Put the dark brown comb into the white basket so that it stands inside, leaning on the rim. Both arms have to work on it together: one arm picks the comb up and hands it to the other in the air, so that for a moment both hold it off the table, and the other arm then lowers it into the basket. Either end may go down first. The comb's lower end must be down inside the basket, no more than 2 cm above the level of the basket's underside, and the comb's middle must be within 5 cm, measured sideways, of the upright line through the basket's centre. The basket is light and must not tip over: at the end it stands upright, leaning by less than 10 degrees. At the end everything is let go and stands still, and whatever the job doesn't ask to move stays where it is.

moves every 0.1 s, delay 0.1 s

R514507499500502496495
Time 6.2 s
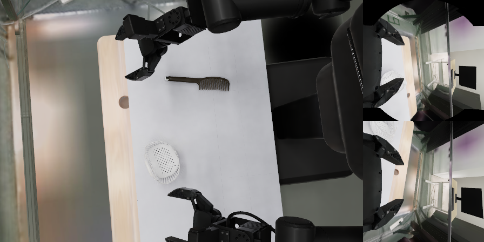C586 R451704309424562478474502596108e582659337 L484697203419558504505500600108e619649199

R527514498501504492495
R522511498501503494495e508497506
R522510497501502494491e508497510
R528513500502503493492
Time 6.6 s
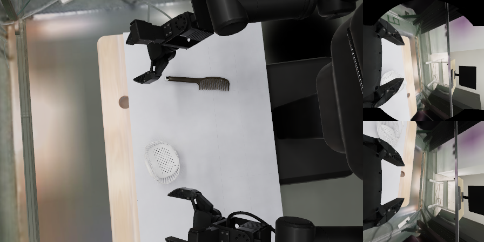C586 R460708309429569483479502598103e585658336 L484697203419558504505500600108e619649199

R534517495501504491494
R535518495500504490490e513497498
R534516496500504491492e511497501
R533516499502504491494
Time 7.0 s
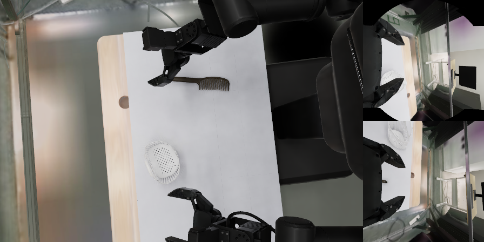C586 R473715308438577488485504599092e590657335 L484697203419558504505500600108e619649199

R535517496501504490491
R534516494500504491493e511497494
R534516496501505491494e511496498
R534517499502504491490
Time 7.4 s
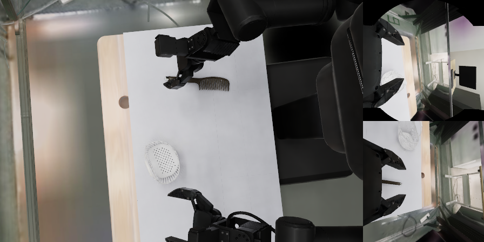C586 R487721307448585493492503600084e594656332 L484697203419558504505500600108e619649199

R535518497501504490492
R535518496501505490494
R534517496501505490491e509497496
R533517498501504491492e508496503
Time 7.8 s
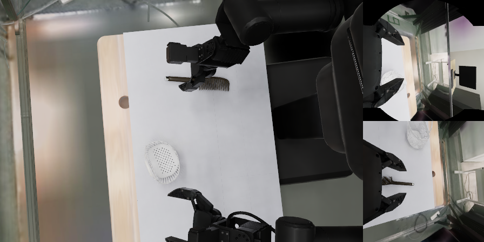C586 R500728305459591497499503600076e598655329 L484697203419558504505500600108e619649199

R529516501501503492494
R523512500501502494500
R518509498500502495494
R515508499500502496494
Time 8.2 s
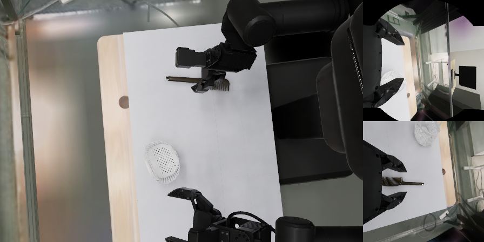C586 R509733305467595499503501600070e600654329 L484697203419558504505500600108e619649199

R513507500501502496495e501499509
R511506500501502497500e500499511
R508506501
R508504499500500498500
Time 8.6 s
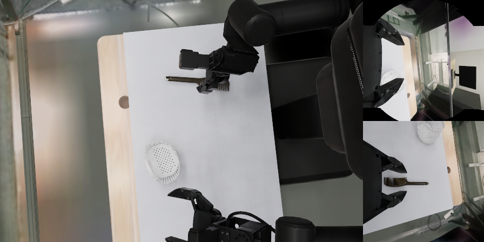C586 R513735305471596501506501600065e601654331 L484697203419558504505500600108e619649199

R510504499500500497500
R508504500500501497500e497500513
R507504501e496499519
R503503503
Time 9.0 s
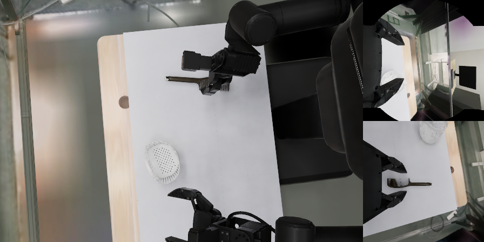C586 R516736305474597501507501600065e601653333 L484697203419558504505500600108e619649199

hold
hold
hold
R493507502501500498491
R485513502501500497491
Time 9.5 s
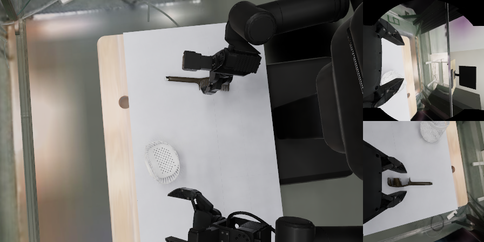C586 R516738305476597502506500600064e598654335 L484697203419558504505500600108e619649199

R475516503500501496478
R475517504500501496482e461511509
R476515504500501497487e463507515
R486509505501499498495
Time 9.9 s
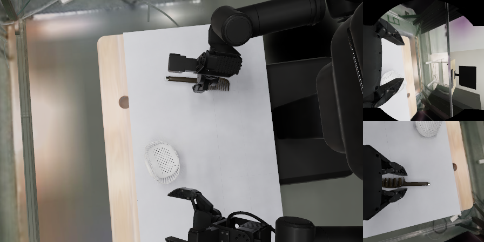C586 R508745306481598502507500600043e588658336 L484697203419558504505500600108e619649199

R491508501500499499493
R495511500500500499494e486500513
R495512501500500499495e486499516
R496510503
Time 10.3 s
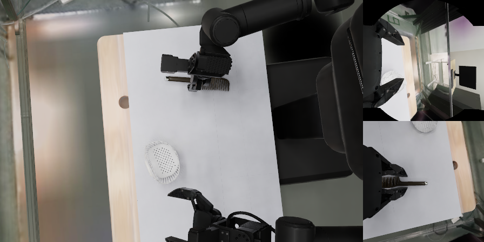C586 R506748306483599502507500600037e581658339 L484697203419558504505500600108e619649199

R497505500
R499505500
R499506500e492498512
R500508500e491497514
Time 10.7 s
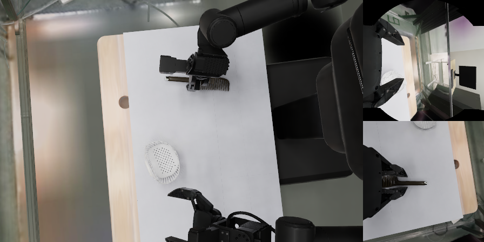C586 R505751305483599501507501600037e579658342 L484697203419558504505500600108e619649199

R499508503
R500506500
R499502500
hold
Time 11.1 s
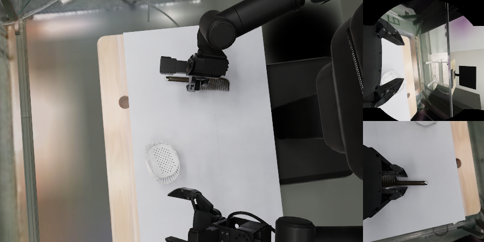C586 R505753306483599501506500600037e577658345 L484697203419558504505500600108e619649199

hold
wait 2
R500500500500500500463
R500500500500500500463
R500500500500500500472
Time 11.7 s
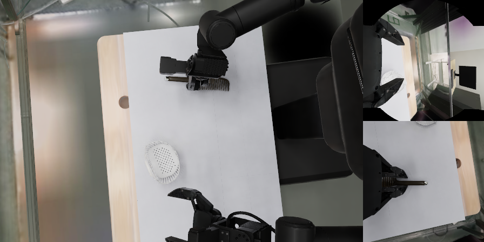C586 R505753306483599501506500600016e577658345 L484697203419558504505500600108e619649199

R500500500500500500484
R500500500500500500484
R500500500500500500484
R499491499501496501490 L502501506500504501500
R498482497502492503490 L503501512499508502500
R496471494502487505490 L507505517498511502493
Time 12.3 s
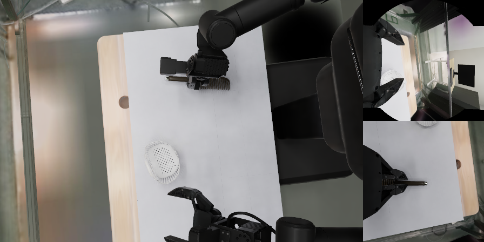C586 R504750306481598502501498600016e577657347 L485697205418556508510500599108e620648196

R497467493503483506490 L508505520498512503493e506488473
R496471493502482507490 L509506521499512503490e504488473
R496477492501482507490 L509506521499513503493
R497484493500482507490 L509506521498513503492
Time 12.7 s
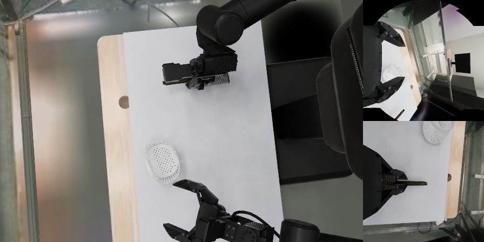C586 R503739303472596499478495597016e575654354 L487697214417552522528503596099e622644187

R496487492500482507490 L508506520498513503494
R496490493500482508490 L508506521499513502492
R496491492499481508490 L508505520498513503494
R497492493500481507490 L507504520498513504492
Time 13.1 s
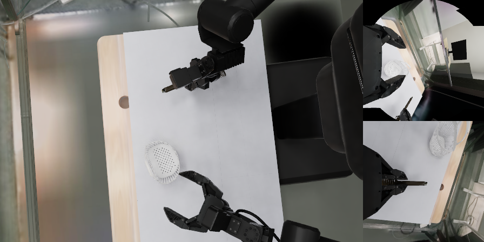C586 R501735300464593490454492588016e571649363 L490699222420548536545507589091e621642181

R496492493500482507490 L507504520498513503494
R496491492499482507490 L507504520498513503492
R497492492499482507490 L506503521499513504494
R497492492498482507490 L506504520499512503492
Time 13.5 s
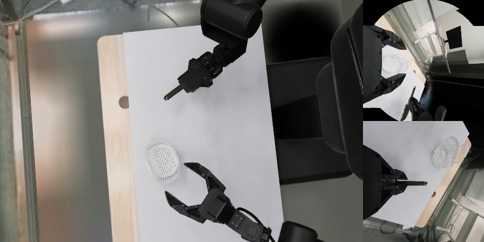C586 R499732297458588479434487574016e566643373 L493700230426545549560512579083e618641176

R498492492498482507490 L506504520498512503494
R498492494498482507490 L506503520498513504492
R498492492497481506490 L506504520498513504494
R498493493497482505490 L506504519498513504492
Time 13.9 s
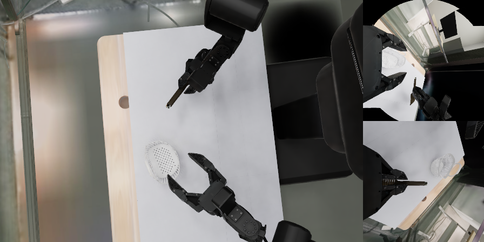C586 R498728293458583464418482555016e561635380 L495701239433543561572517567074e613642173

R497493494497482505490 L506503520499513504495
R497494495496482505490 L505503520499513503492
R496494496496483505490 L505503520498513503494
R496494497496483505490 L505502520498513504492
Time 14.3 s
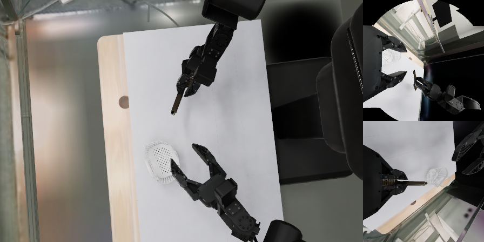C586 R497725290463577448408479534016e557629384 L498702247444541572583522552066e608643171

R496494496495483505490 L506503520498513504495
R495494496495483504490 L506503519498512504492
R496495496495483504490 L505503519499512504494
R495497499497490503490 L503502512499508502500
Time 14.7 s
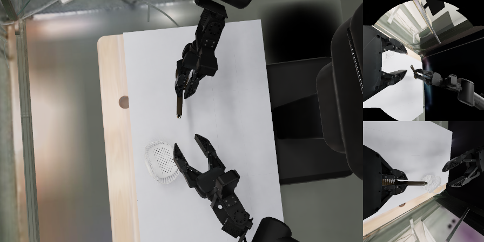C586 R496722286474570434404475511016e554626386 L501703255455540580589528536058e602645170

R496498500497492502490 L501502510499507502495
R498495496496489502490 L503502512499508503500
R496496497497490503490 L503502512499507503500
R496498498498495502490 L501501507500504501500
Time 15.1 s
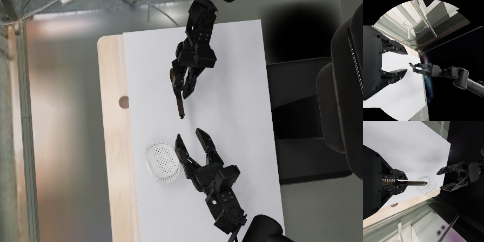C586 R495721286481566428404472499016e552626385 L502704259462540583591532526054e598647171

R498498498498494501490 L501500506500503501500
R499497497497492501490 L501501506499504501500
R496496497497492502490 L502501508499505501500
R496497497497492502490 L501501507500505502500
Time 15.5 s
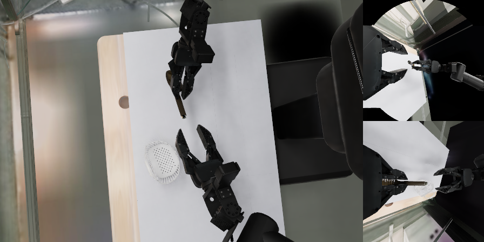C586 R495720285487563424405470491016e550627384 L503704262466540585592533521054e596648171

R496496496497491503490 L501500504
R496496496497490503490
R497498497498494501490
R497500499
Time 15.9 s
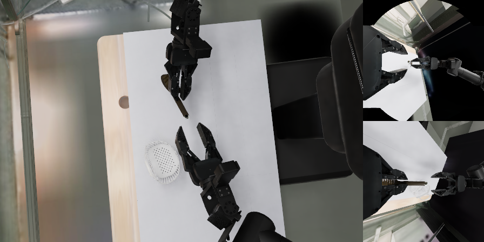C586 R494718283495560420408467481016e548629382 L503704263468539586592534519054e594648172

hold
hold
hold
L497505509500500499491
L493509517500500499491
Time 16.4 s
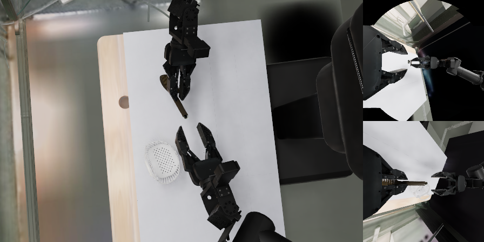C586 R494718283495560420408467481016e548630381 L503705264468540586592534519052e593649173

L492509521500500500487
L493508518500499500492
L494507514501499500495
L495506511
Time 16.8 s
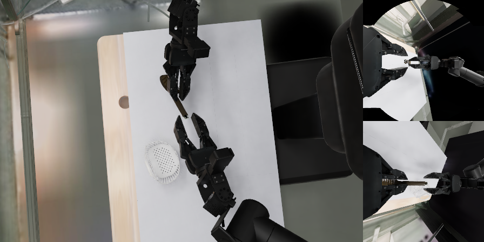C586 R494718283495560420408467481016e548630381 L500708271468539586592533519041e591653178

L495505508500500500494
L496503508500500500495
L497503507
L497503506
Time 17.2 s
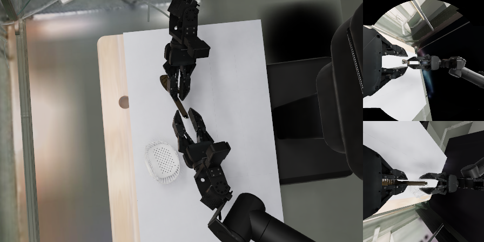C586 R494718283495560420408467481016e548630381 L499710274468539586592533519036e589654180

L497503506
L496503506
L498502504
L499501501500500499464
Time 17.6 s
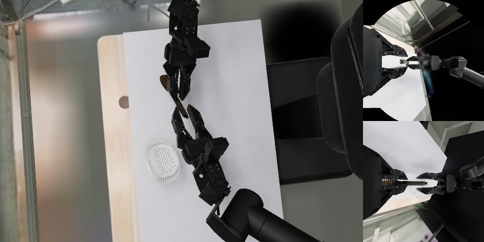C586 R494718283495560420408467481016e548630381 L498711277468539586592533519036e588655182

L499501500500500499464
L499500500500499500474
L500500500500499500485
L500500500500500500485
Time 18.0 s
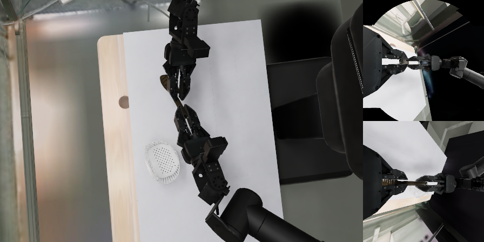C586 R494718283495560420408467481016e548630381 L498711277468540586592533519016e587655182

L500500500500500500485
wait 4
R500499500500500500539
R500499501500500500539
R500498503500500500534
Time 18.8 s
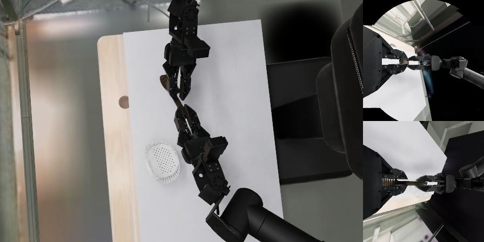C586 R494718283495560420408467481037e548629381 L498711276468540586592533519016e587655182

R500498505500500500517
R500495513500500500506
R500491520
R499488530 L502496494501495499490
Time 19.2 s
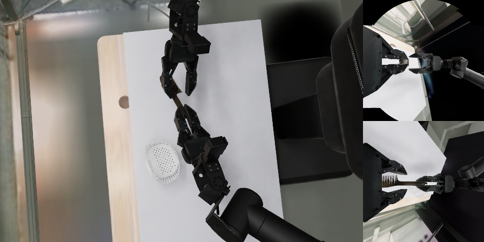C586 R494716287495560420408467481054e548627383 L498711276468540586592533519016e589655182

R500486533 L504493487502491497490
R500490527 L506494488502493497490
R500490527 L506492484502490497490
R500487531 L506488479502486496490
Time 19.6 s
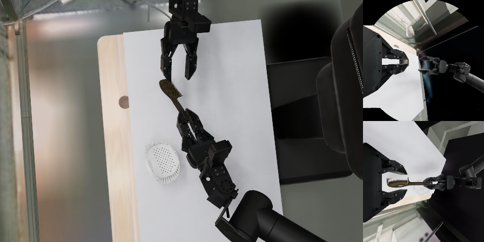C586 R494711297496559419408467481054e550620388 L499708271458539582590529532016e596653180

R498491528 L508491484502489497490
R499493522 L509489482502488497490
R501492521 L509486476503484495490
R499496517 L512485473504482495490
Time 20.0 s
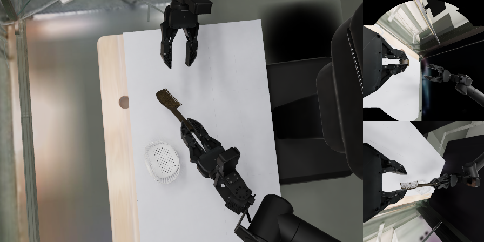C586 R494706307495559420408467481054e551615390 L501704263445539574583523551016e608648179

R499500507 L512485473504482495490
L512486472503482494490
L511485473503481494490
L511485473504481495490
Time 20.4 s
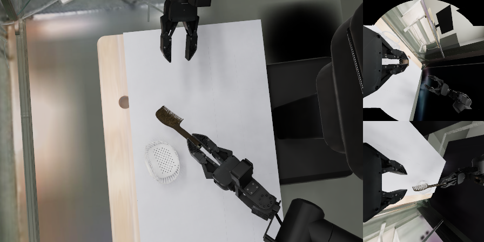C586 R494706309495560420408467481054e551614391 L505698251429541558568514572016e623640180

L512487473504482495490
L513490472503482494490
L512492474503483495490
L509495484502489497490
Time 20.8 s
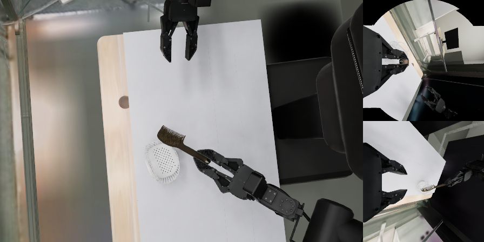C586 R494706309495560420408467481054e551614391 L509694240420543541548506588016e634632185

L507497486502491497490
L506497485502491498490
L506497486502492498490
L506498489501493498490
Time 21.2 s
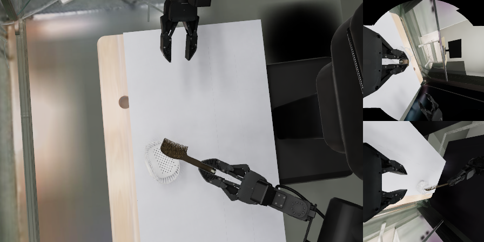C586 R494706309495560420408467481054e551614391 L512693234417545532537503593016e639628189

L503497492501495499490
L503498494501496499490
L502498493501496499490
L502498493501496499490
